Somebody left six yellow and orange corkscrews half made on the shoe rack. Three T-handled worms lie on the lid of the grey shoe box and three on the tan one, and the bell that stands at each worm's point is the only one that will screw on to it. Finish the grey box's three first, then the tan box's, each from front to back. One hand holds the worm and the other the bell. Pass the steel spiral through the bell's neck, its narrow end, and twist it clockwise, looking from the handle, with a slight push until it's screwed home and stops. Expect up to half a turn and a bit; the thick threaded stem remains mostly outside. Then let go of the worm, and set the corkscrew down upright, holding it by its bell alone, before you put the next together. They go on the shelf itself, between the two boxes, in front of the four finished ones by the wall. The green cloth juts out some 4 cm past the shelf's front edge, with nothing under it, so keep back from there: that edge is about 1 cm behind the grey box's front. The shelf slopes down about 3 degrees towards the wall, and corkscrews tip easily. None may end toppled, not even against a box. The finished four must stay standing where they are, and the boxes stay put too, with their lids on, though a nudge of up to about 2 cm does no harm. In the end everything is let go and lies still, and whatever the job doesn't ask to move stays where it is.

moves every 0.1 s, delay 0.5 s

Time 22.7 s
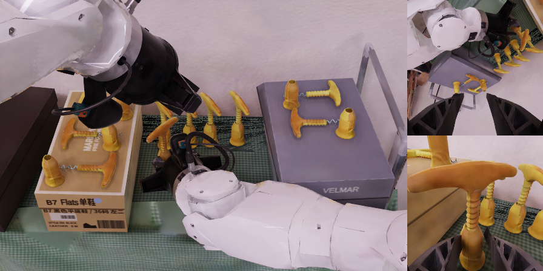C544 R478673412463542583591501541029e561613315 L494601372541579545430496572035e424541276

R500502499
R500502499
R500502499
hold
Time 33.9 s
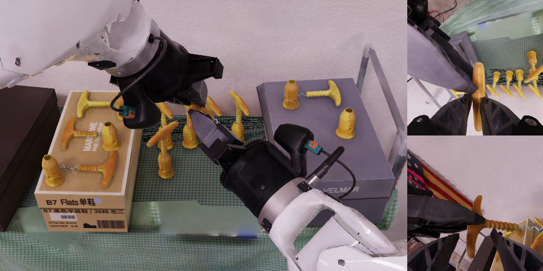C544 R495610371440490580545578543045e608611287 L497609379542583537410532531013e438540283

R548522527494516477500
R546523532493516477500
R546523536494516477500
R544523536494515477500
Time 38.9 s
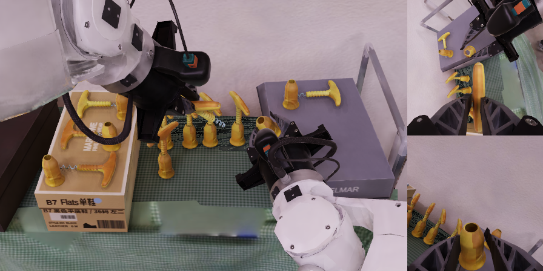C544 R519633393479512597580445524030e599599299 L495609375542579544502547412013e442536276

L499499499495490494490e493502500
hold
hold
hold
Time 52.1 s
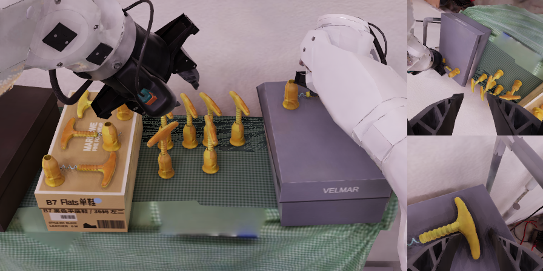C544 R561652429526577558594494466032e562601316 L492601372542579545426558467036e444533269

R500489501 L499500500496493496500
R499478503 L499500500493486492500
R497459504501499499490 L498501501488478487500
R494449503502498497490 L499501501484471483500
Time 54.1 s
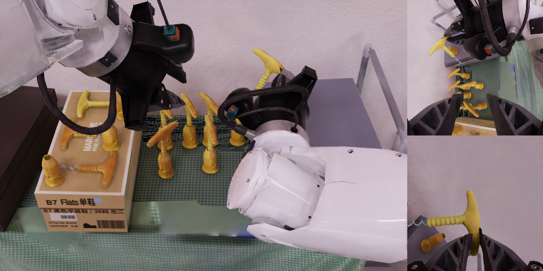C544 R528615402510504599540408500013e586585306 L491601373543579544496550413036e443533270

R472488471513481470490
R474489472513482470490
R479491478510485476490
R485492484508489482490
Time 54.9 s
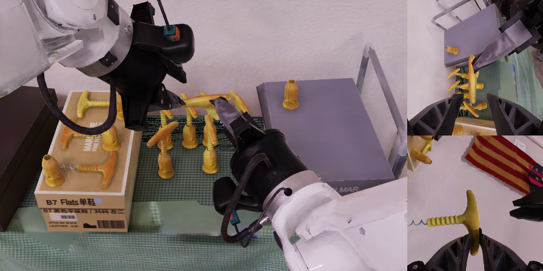C544 R503606378448488584465413466013e576555295 L491601373543579544496550413036e443533270

hold
hold
L501504501499498499500
L502509503498495497500
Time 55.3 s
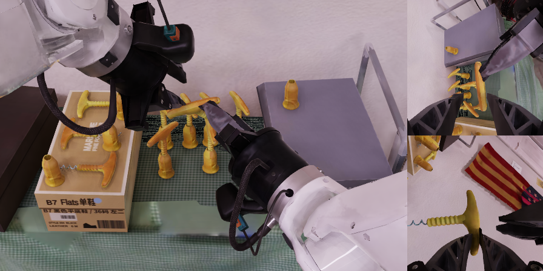C544 R500605375441491580458419459013e571549291 L491601373543579544496550413036e443533270

L505517506497493497500
L508523508496493497500
L509522507497496498500
L507518506
L504510503
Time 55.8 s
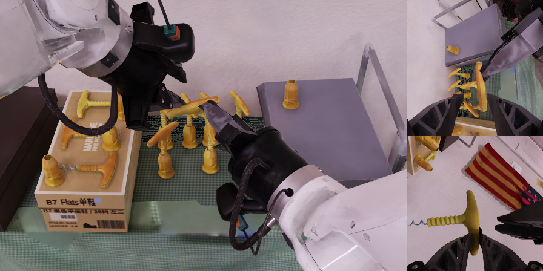C544 R500605375441491580458419459013e571548291 L492602374543578545501549413036e443534271

L502503501
hold
hold
hold
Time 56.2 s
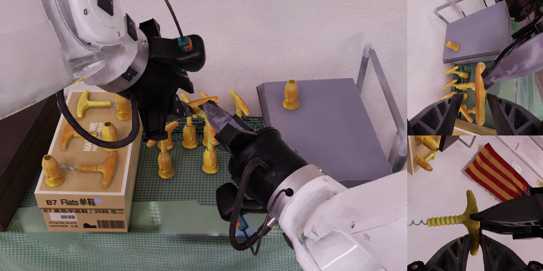C544 R500605375440491580458419459013e571548291 L495610377542578545508546412036e445535275

L501500500500501500464
L500500500500501500464
L500500500500500500479
L500500501500500500488
L500500501500500501488
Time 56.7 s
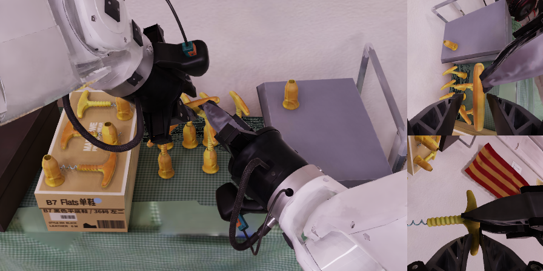C544 R500605375440491580458419459013e571548291 L495610377542579545508546412036e445535276

L499500500500500501488
hold
hold
hold
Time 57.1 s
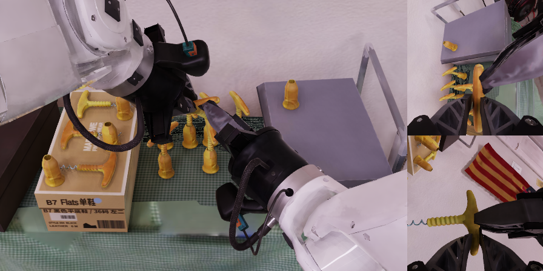C544 R500605375440491580458419459013e571548291 L495610377543579544508546411013e445535276

hold
R500500500500500500534
R500500500500500500534
R500500500500500500525
R500500500500500500507
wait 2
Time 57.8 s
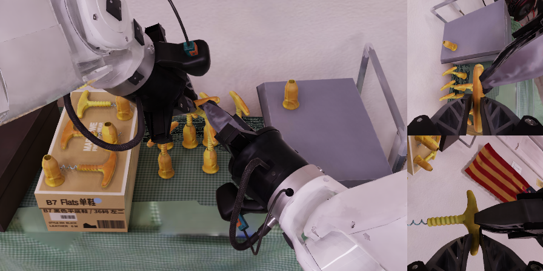C544 R500605375440491580458419459020e571548291 L495610377542579544507546411012e446535276

hold
R507502492498501503500
R513503484496502506500
R523507479491505513500
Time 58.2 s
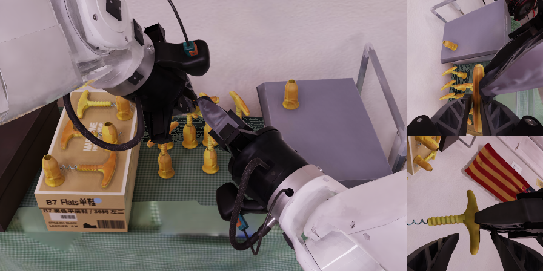C544 R500605375440491580458419459045e572549290 L495610377542579545507546412012e446535276

R530509478487507519500
R528516496483508525500
R525520516480510529500
R524522528480511529500
R522521532481510530500
R521522536481510530500
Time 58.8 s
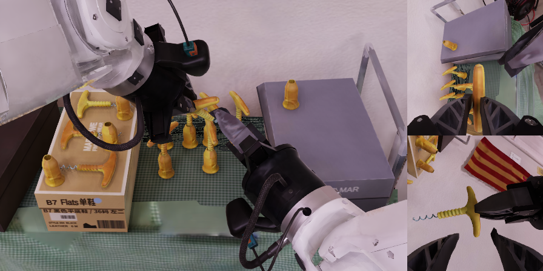C544 R506606369446490583467411468045e580551289 L495610377542579545507546412012e446535276

R521521538481511529500
R520521539481511529500
R520521539481510529500
R521521539481510529500
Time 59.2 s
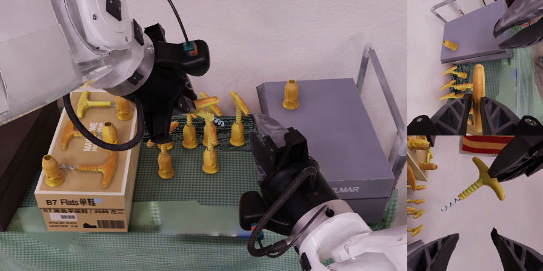C544 R518616377463496593511401500045e593565291 L495610377542579545507546411013e446535276

R521521539482511529500
R521521539482511529500
R521522539481511529500
R521520539482511528500
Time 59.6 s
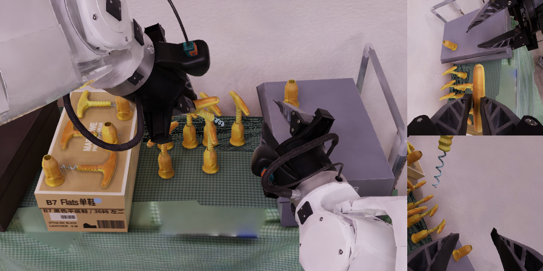C544 R525625390475509596549415521045e597575294 L495610377542579545507546411013e446535276

R519519538482510528500
R516516531486508522500
R514511524490507516500
R506507511494504508500
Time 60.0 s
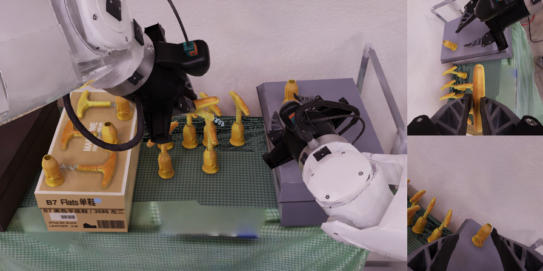C544 R534636408482530594586458530045e597583298 L495610377542579545507546411013e446535276

R502502504
Re501505500
Re502505500
R502501500
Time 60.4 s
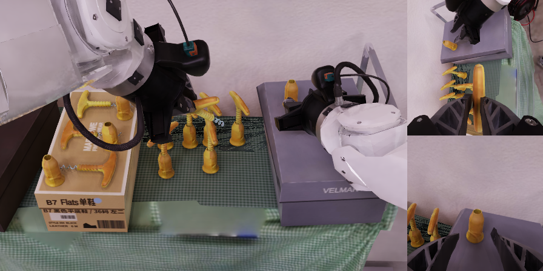C544 R540642419481542589597493525045e595589300 L495610377542579545507546411013e446535276

R502501500
hold
hold
hold
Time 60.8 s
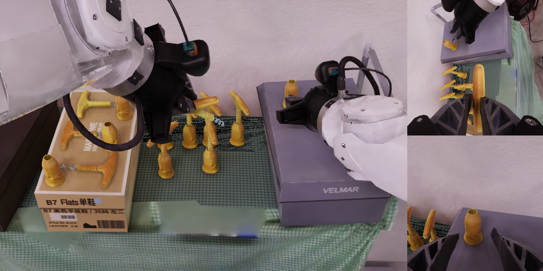C544 R541643421481544588597498523045e594591302 L495610377542579545507546411013e446535276

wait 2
R499502505
R498505511
R494509517
R492511521
R493509518
R495507514
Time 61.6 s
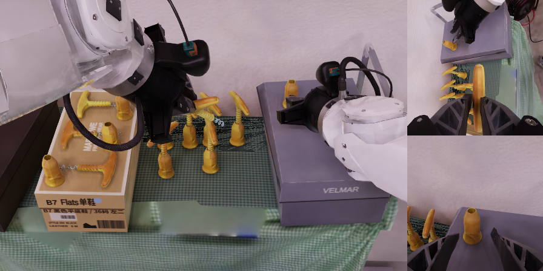C544 R541643421481544588597498522045e594591302 L495610377542579545507546411013e446535276

R496503508
R497501502
R497500500
R498500500
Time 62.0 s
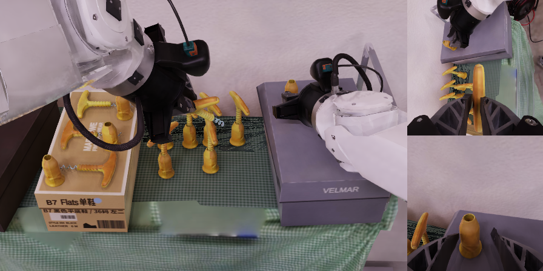C544 R540647429481544588597498522045e588594306 L495610377542579545507546411013e446535276

R498500500
R498500500
hold
hold
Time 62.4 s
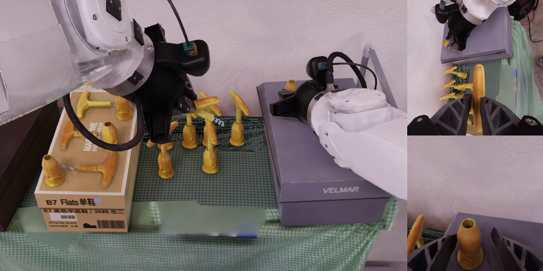C544 R539648431481544588598497522045e586595308 L495610377542579545507546411013e446535276

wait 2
R500500500501499500460
R500500500501499500460
R501501499500500500469
R501501499500500500473
R501501499500500500473
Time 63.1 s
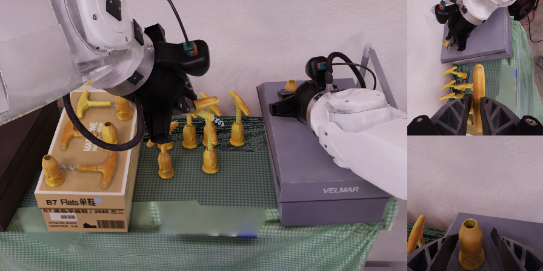C544 R539648431481544588597498522045e586595308 L495610377542579545507546411013e446535276

R501501500500500500473
R500493500 L500499500504507504490
R500485501 L500498500507514508490
R493475492504499497490 L500497499512522513490
